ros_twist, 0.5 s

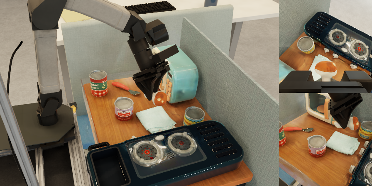R 333 -43 113, 26 -56 -78, -85 -51 9, 20. Camera 52 -715 692, 26 74 -62, 95 -33 1

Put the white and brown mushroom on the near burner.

twist: {linear: {x: -0.084, y: -0.236, z: -0.017}, angular: {x: 0.01, y: 0.02, z: -0.75}}
gripper: {position: 0.008}
